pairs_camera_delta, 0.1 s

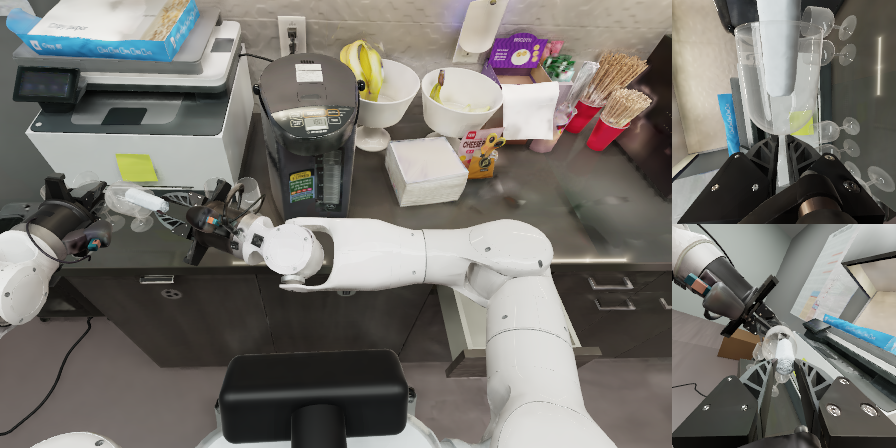R -302 -32 653, -92 -29 25, 34 -93 16, 14. L -424 -60 671, 4 -56 83, -11 82 56, 7. Camera 756, 4 -61 -79

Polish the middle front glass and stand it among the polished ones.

R: position x=+0 y=+0 z=+2 rotation rx=+4.6 ry=+2.0 rz=-1.5 grip=-14 | L: position x=+0 y=+0 z=+0 rotation rx=+0.0 ry=+0.1 rz=+0.0 grip=-7
